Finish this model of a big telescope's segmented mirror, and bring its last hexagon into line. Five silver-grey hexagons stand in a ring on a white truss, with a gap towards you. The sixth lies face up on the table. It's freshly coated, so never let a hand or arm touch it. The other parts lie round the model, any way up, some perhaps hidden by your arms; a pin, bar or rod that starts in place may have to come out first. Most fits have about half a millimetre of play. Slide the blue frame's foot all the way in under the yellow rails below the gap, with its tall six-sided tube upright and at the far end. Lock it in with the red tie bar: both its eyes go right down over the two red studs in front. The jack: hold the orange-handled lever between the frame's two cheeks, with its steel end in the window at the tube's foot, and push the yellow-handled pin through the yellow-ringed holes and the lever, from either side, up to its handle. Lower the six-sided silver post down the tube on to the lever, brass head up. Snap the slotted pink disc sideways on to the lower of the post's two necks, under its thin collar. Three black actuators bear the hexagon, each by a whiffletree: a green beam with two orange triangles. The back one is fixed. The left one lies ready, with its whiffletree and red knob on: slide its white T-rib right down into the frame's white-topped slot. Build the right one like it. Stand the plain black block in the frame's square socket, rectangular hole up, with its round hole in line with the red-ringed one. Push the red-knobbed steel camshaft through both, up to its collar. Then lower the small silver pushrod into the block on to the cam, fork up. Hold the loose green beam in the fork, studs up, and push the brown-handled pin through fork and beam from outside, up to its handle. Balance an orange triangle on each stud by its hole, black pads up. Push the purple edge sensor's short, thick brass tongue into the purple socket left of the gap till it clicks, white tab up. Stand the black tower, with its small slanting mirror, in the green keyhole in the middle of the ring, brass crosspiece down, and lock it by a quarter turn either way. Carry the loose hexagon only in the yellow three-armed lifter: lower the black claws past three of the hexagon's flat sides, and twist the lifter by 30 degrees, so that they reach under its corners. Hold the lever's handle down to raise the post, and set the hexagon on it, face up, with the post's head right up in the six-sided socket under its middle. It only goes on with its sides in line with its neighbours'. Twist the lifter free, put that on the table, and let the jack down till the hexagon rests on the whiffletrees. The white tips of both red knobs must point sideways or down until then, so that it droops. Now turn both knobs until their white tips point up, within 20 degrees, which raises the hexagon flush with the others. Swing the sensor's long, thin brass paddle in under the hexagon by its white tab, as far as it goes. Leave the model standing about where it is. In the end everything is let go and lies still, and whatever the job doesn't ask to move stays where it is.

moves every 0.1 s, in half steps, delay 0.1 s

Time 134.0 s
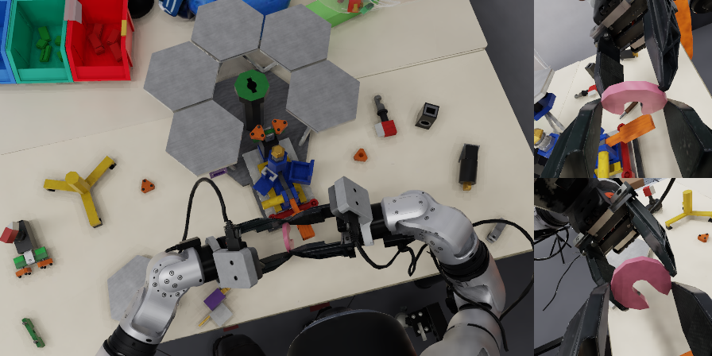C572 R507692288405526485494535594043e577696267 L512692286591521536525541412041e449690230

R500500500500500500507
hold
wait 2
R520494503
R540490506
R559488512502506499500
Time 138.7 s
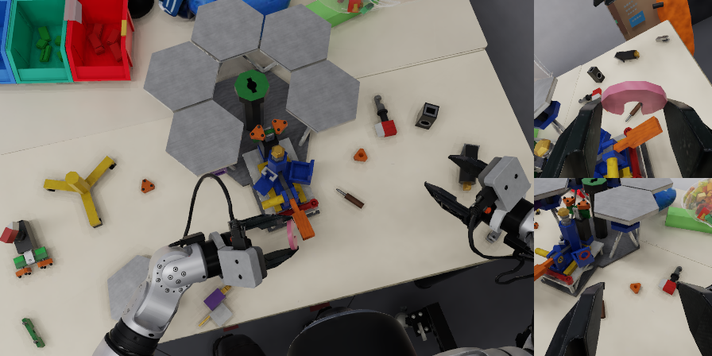C572 R563684312432538562569504573052e597687246 L514691287592523533518551416041e450688235

L537524517541528541490e512482559
L539532518547534551490e515474563
L536542519551538560490e518466568
L528552521553540569490e523458567
L517560525555542577490e528452564
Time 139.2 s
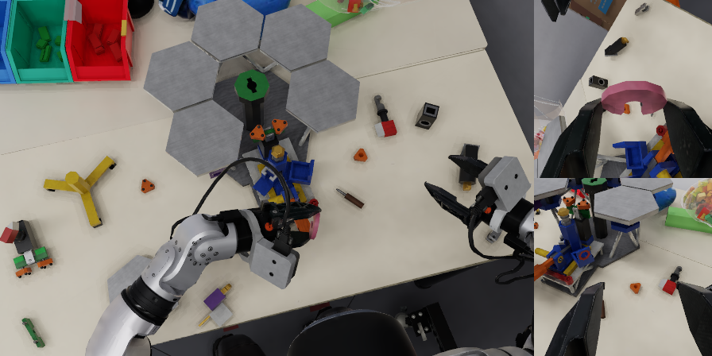C572 R563684312432538563569504573052e597687246 L521696293585548523472578444041e453681248

L500564533555542586490e530444561
L482562541556538592490e532438555
L461554550553534593490e532436545
L443540556550530592490e532436537
L431524562544524589490e532440528
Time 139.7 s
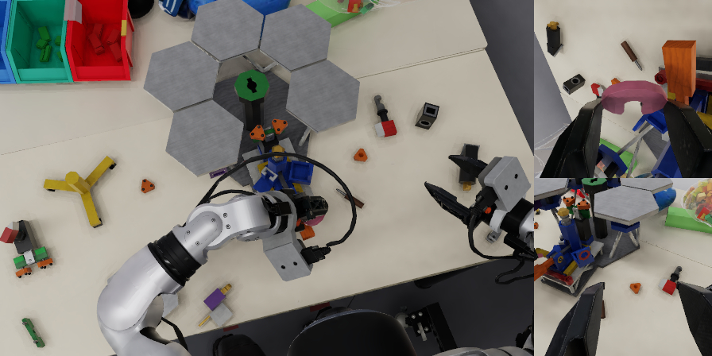C572 R563684312432538563569504573052e597687246 L516704303547582531414551495041e460668260

L427508563540518582490e530444520
L432496558534512570490e525454514
L444490546526508554490e520464509
L461492532516504535490e513478505
L477496519510500517490e506490501
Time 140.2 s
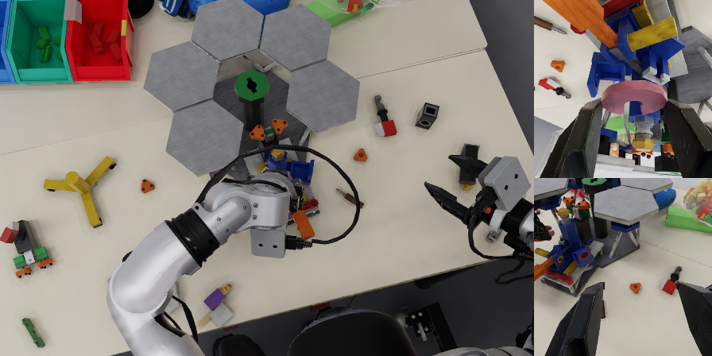C572 R563684312432538563569504573052e597687246 L503702314511587548401505513041e465658264

L489498510504498507490
L496496507
L498494508
L501494506
L501494506
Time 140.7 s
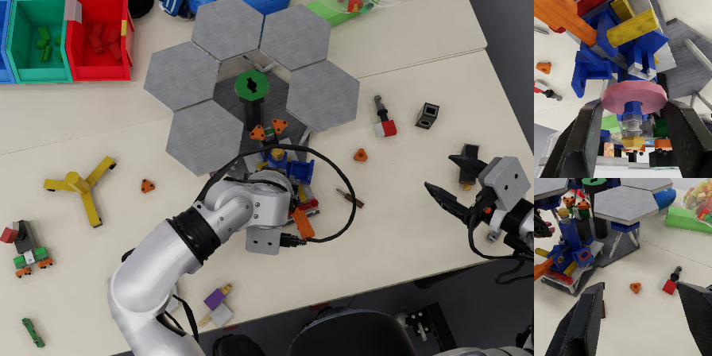C572 R563684312432538563569504573052e597687246 L502702314509587549401503514041e465657264

L499496506
L499496504
hold
hold
hold
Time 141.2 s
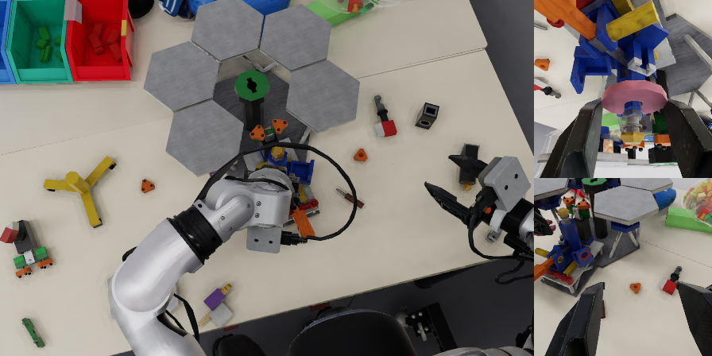C572 R563684312432538563569504573052e597687246 L502702315508587549401502513041e466657264

hold
L501500506
L501500513
L501500515
L499500512
L499500506
hold
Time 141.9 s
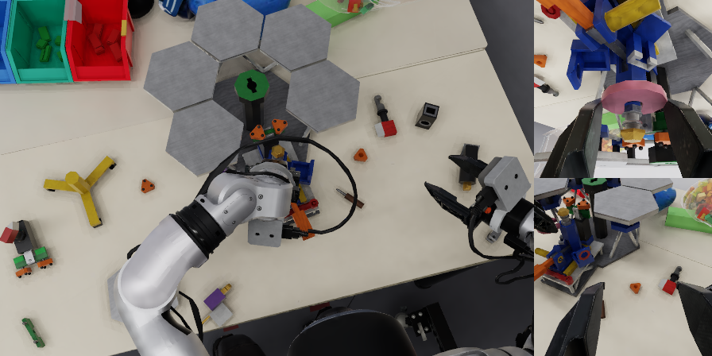C572 R563684312432538563569504573052e597687246 L502702318508587549401502512041e467657265

hold
hold
L501498506
L502496511502502499490
L501496513
L500498510
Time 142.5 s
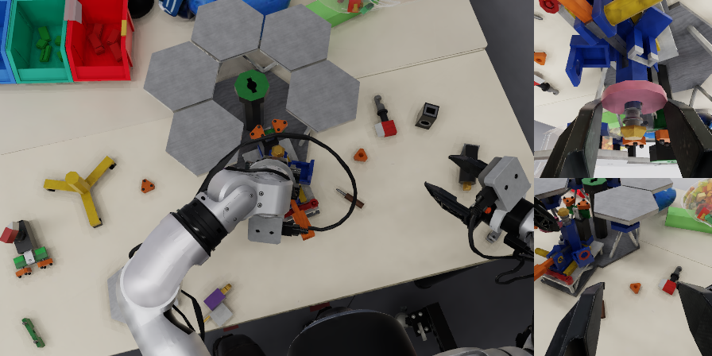C572 R563684312432538563569504573052e597687246 L503701319509586550401503513041e468657265

L500500510
L500500508
L501502506
L499502504
L500504502
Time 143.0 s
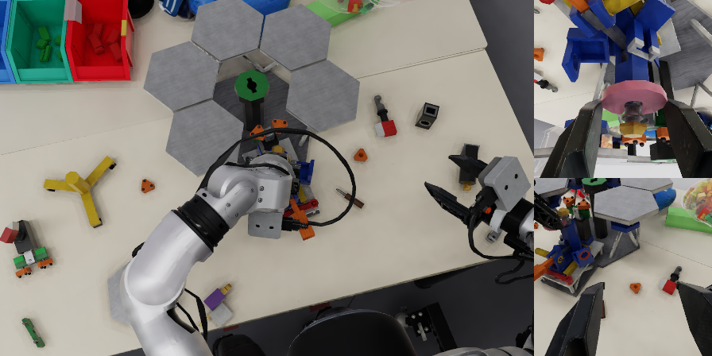C572 R563684312432538563569504573052e597687246 L503701321509586550401503513041e469657266

L500506500
L500504500
L500504502
L501504502
L501504504
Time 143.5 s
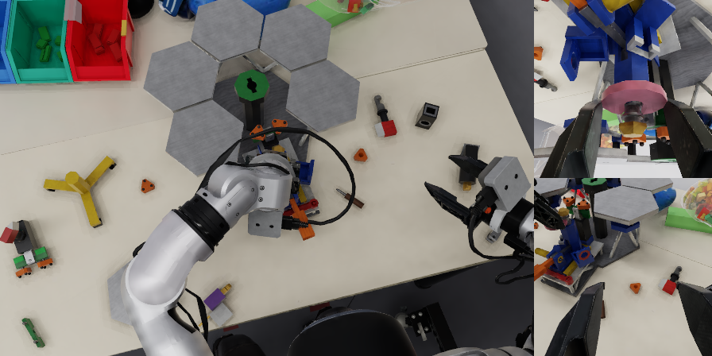C572 R563684312432538563569504573052e597687246 L503701321509586551401503513041e470657266

L502504507
L502504511
L501504513
L501504515
L500504510
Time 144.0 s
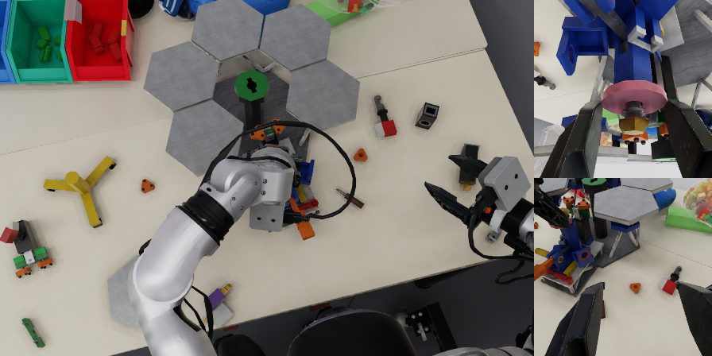C572 R563684312432538563569504573052e597687246 L503701324509586551401503513041e472657267

L500504508
L500504510
L502504509
L501504506
L499504504
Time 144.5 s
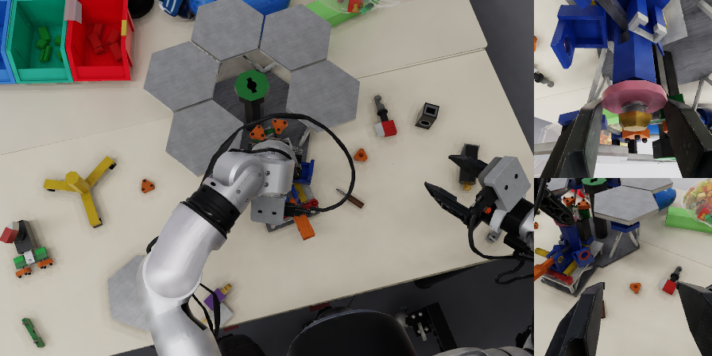C572 R563684312432538563569504573052e597687246 L504701326509586551401503513041e474656268

L501504506
L499504506
L500500500
L500500500500500500490
hold
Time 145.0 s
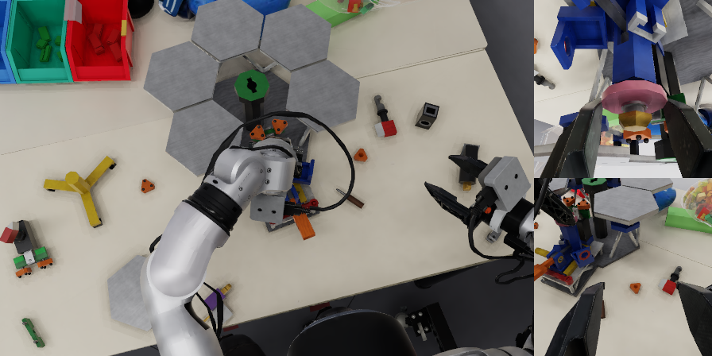C572 R563684312432538563569504573052e597687246 L504701326509586550401502514041e475656268

hold
hold
hold
L500500500500500500514
L500500500500500500506
hold
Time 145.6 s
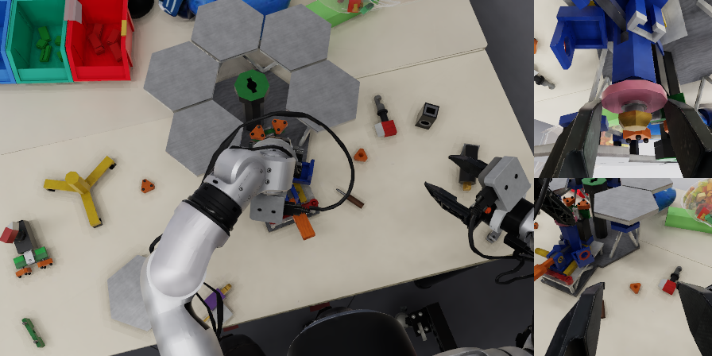C572 R563684312432538563569504573052e597687246 L504701326509586550401502514049e475656268

hold
hold
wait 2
L497482489
L495462478
L495460470500494492500
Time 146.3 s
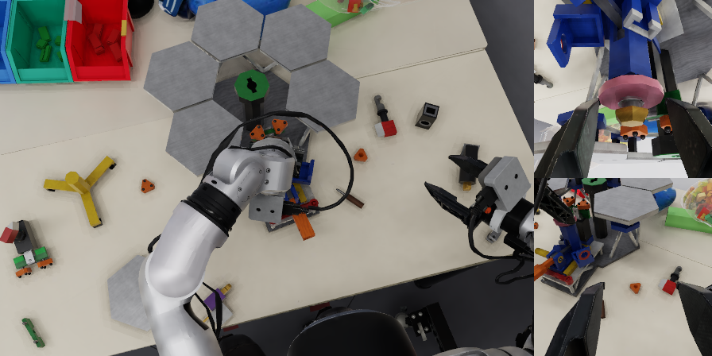C572 R563684312432538563569504573052e597687246 L502699325508586550401501514047e473655267

L497470470500488484500
L500484475500480473494
L499498477499474469494
L496502481500470467500
L498500483502468466500
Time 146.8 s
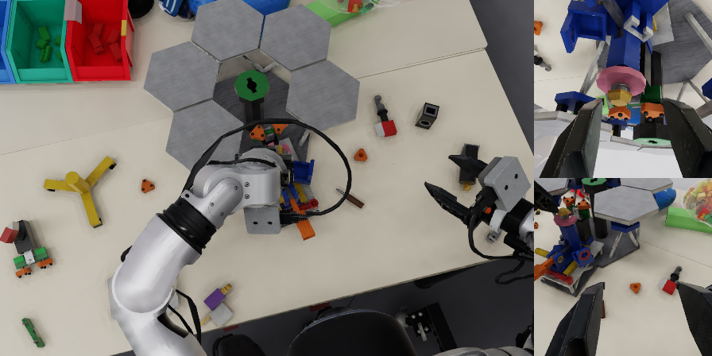C572 R563684312432538563569504573052e597687246 L499696319513584553402518495042e464656262

L496500483505468464500
L494498484505468464500
L492496484506468466500
L491496486506468466500
L487498485509468465500
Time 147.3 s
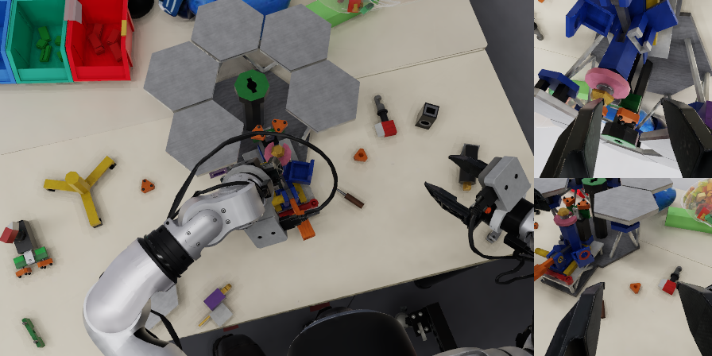C572 R563684312432538563569504573052e597687246 L496697316517579559412539474042e456661257

L485498484509468465500
L483496484510468465500
L483496486510468467500
L477500484510468467500
L473502485508468467500
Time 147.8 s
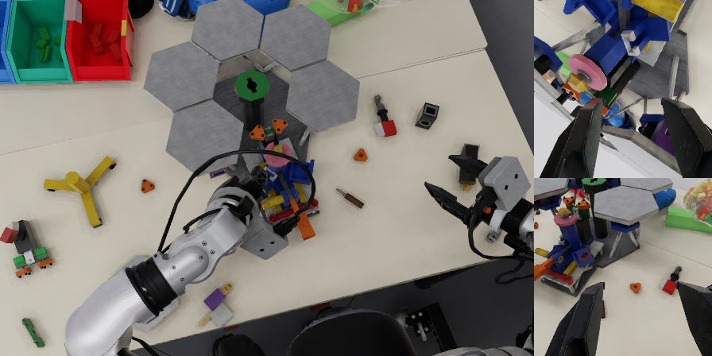C572 R563684312432538563569504573052e597687246 L491700311520572567433560456042e450666249

L465504483508468467500
L465504483508468467500
L461506482508468467500
L459508482506468466500
L455508483506468466500
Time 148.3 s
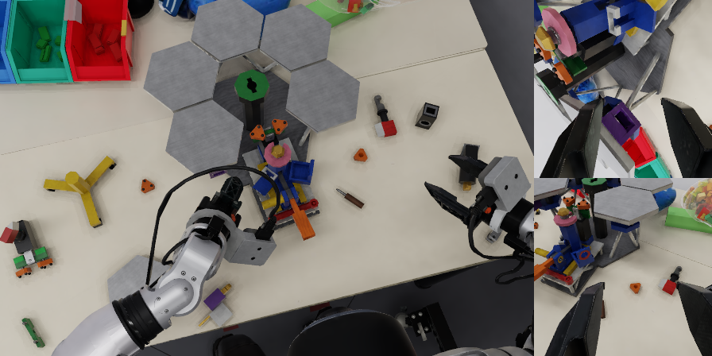C572 R563684312432538563569504573052e597687246 L482703307517565574462574445042e446670240

L454508485506468466500
L452508486506468468500
L450508486506468468500
L450506486506470468500
L449506488506470468500
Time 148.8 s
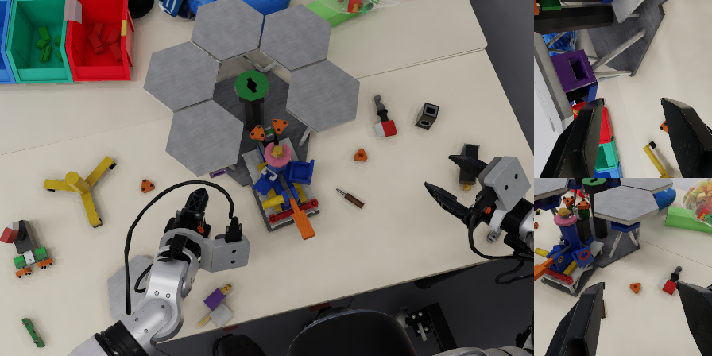C572 R563684312432538563569504573052e597687246 L470708303512559580499581441042e443671229

L451502490508468469500
L451502490508468469500
L449502490508468469500
L447502491508468469500
L449500492510468469500
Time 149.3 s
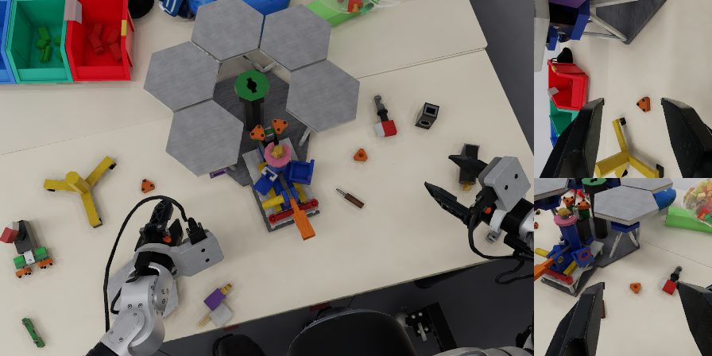C572 R563684312432538563569504573052e597687246 L459710300503553585532579449042e443669222

L449498492510468469500
L449500492510468469500
L449500492508468469500
L447500491507468471500
L445500491507468471500
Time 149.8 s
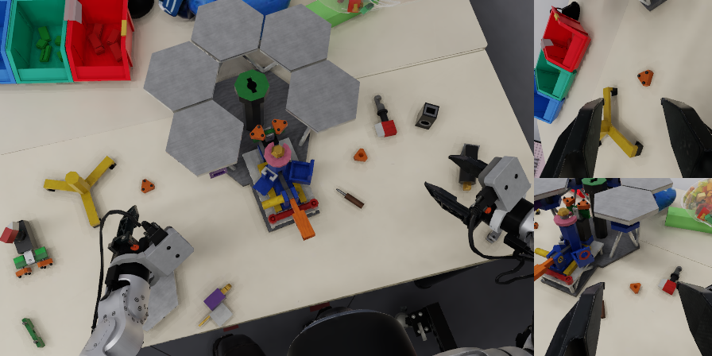C572 R563684312432538563569504573052e597687246 L447712298493549587561571465042e443667217

L445502489508468469500
L445502489508468469500
L443502488508468469500
L439504487507468471500
L438508485506468468500
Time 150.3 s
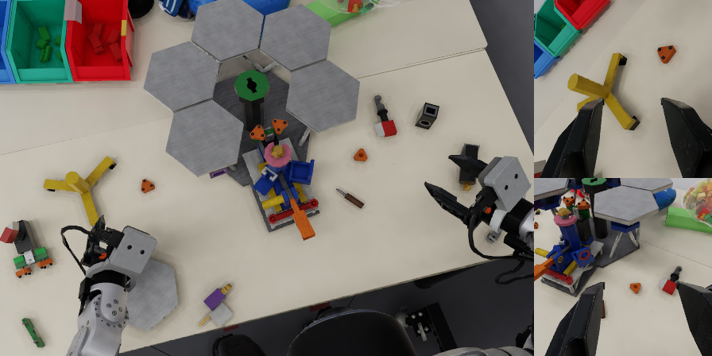C572 R563684312432538563569504573052e597687246 L438713296484548586580557483042e443667215

L436510484506468468500
L436514482506470468500
L435516480506468468500
L431518477504468468500
L430520477504468468500
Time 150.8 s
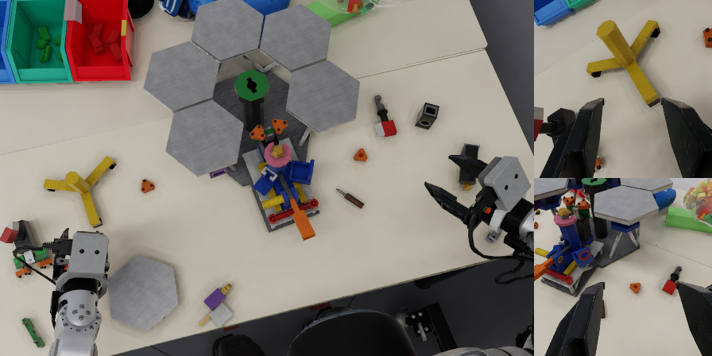C572 R563684312432538563569504573052e597687246 L424717293475549583593536506042e443670214

L428522476504468468500
L431518477505468470500
L451512482500478482500
L459510482500480484500
L463510483502482484500
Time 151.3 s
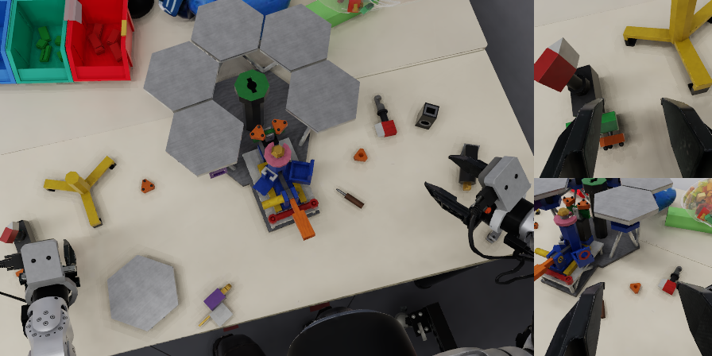C572 R563684312432538563569504573052e597687246 L413721289468553579595518526042e444675215

L461512482502480482500
L470506487501486488500
L476504488501488488500
L479504487500490490500
L478504488500490490500
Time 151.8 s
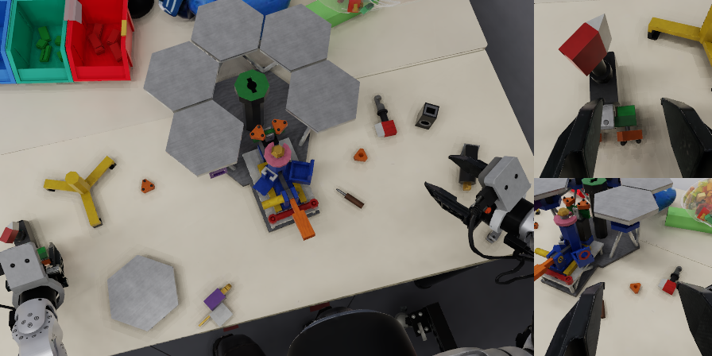C572 R563684312432538563569504573052e597687246 L407723288465555576593507537042e444676217

L480502489500490490500
L482502489500490490500
L482504487500490492500
L484502488502492492500
L490502491
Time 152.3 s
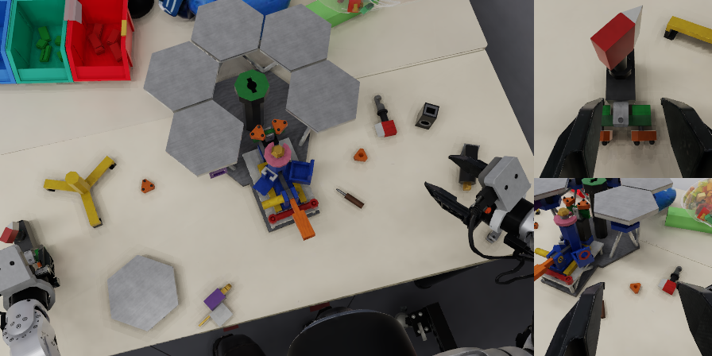C572 R563684312432538563569504573052e597687246 L403724286464557574590500544042e444677218

L495500495
L497498495
L499498496
L497498495
L498498493
L497498495
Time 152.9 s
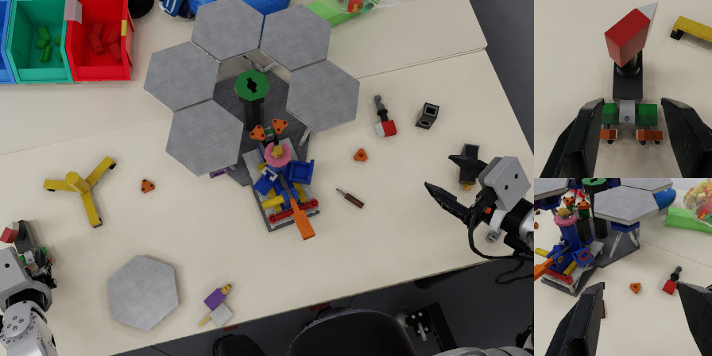C572 R563684312432538563569504573052e597687246 L403724286464557574589499545042e444678218

L497498495
hold
hold
hold
hold
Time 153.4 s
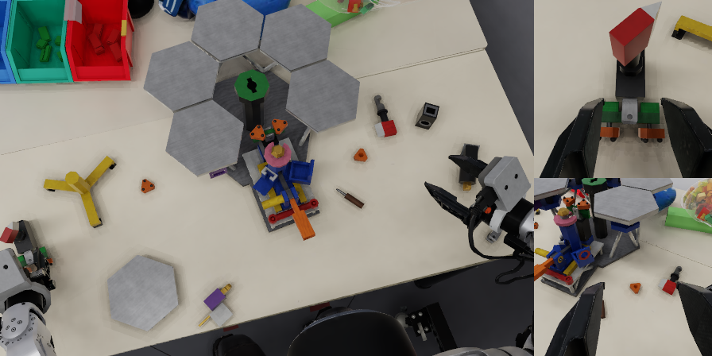C572 R563684312432538563569504573052e597687246 L402723286464556574590499545042e444679220

hold
L495510511500504500500
L489520518502506500500
L485528519500506502500
L489528503495504503500
L493522504495502503500
L496520507
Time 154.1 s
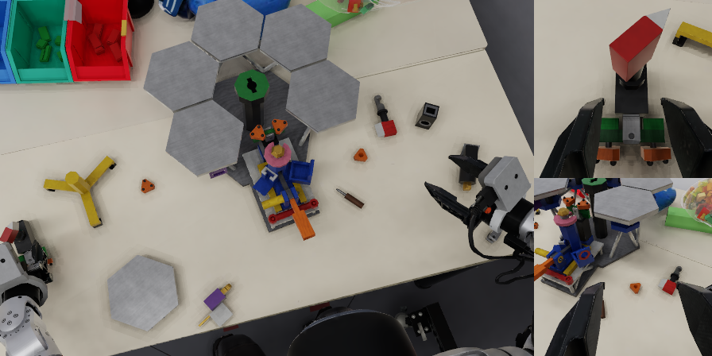C572 R563684312432538563569504573052e597687246 L400726290466555576591498542042e445681225

L497520514
L496516507
L498516508
L500516510
L501518515
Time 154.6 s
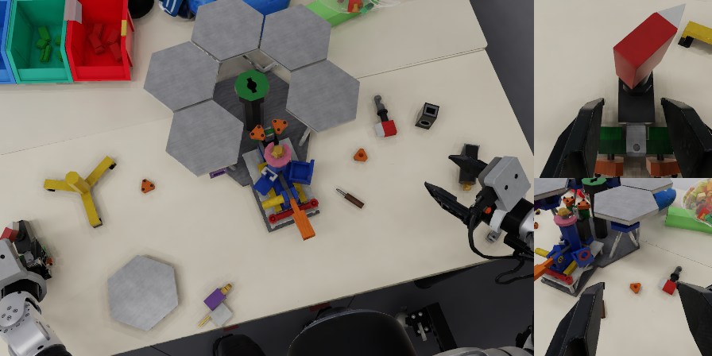C572 R563684312432538563569504573052e597687246 L399728292465554576590498543042e446683229

L501516506496504501460
L502512500496504501460
L504508501496504501475
L507510504496502499475
L507510504496502499475
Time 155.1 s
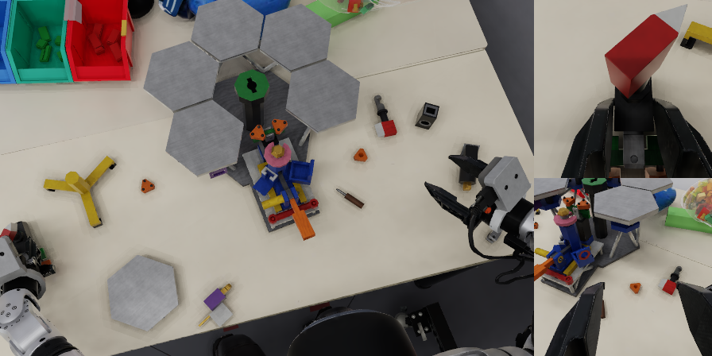C572 R563684312432538563569504573052e597687246 L398728292466555576591498542026e446683232

L507508504
L507508504
L506508501
L504508499
L504508499
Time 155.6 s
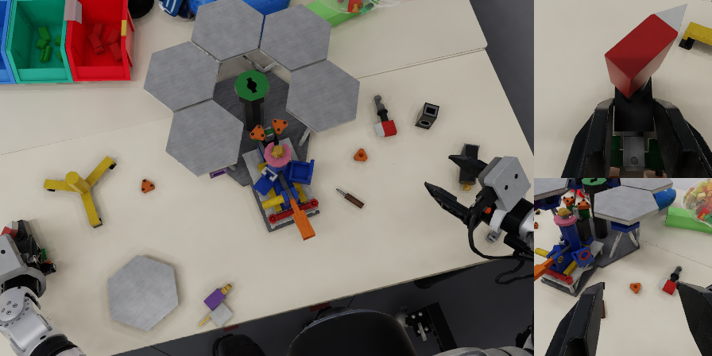C572 R563684312432538563569504573052e597687246 L398728293466555576591499541026e447683232

L504508499
L504508499
L502508499
L502506499
L503506497
L503508497
L503506497
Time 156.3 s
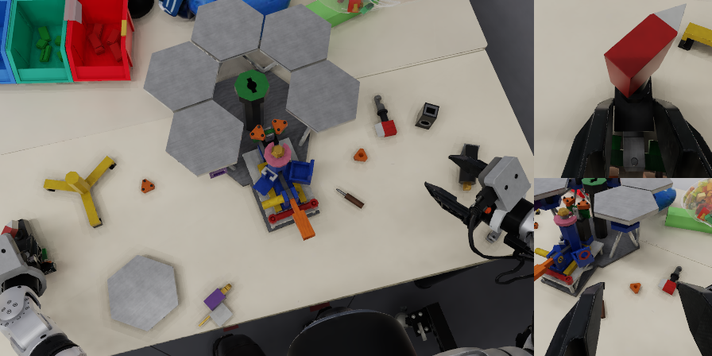C572 R563684312432538563569504573052e597687246 L399728293466555577591499541026e447683232

L503506497
L503506497
L505484497
L509462496
L537456501500506498490
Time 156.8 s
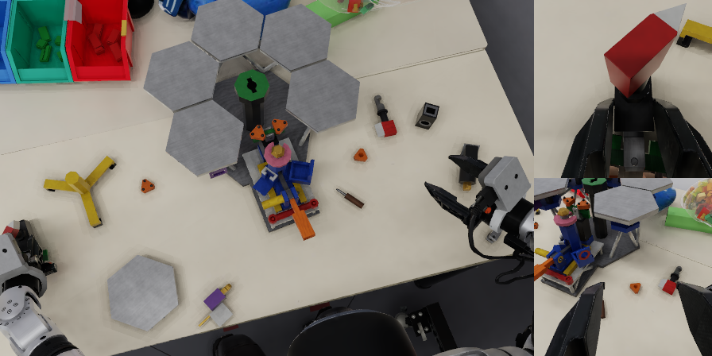C572 R563684312432538563569504573052e597687246 L400728292467558575591500540026e446682229

L559448510506512501490
L560442523512512503490
L564438532516514504490
L567440531516514504490
L570444525516514504490
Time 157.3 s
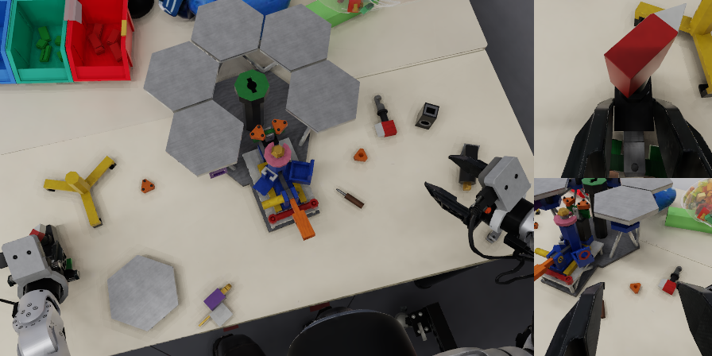C572 R563684312432538563569504573052e597687246 L414726290475562575595499532026e444678219

L573446528516514504490
L575446531517514506490
L567450529517514506490
L568454525515514506490
L570454525516514504490
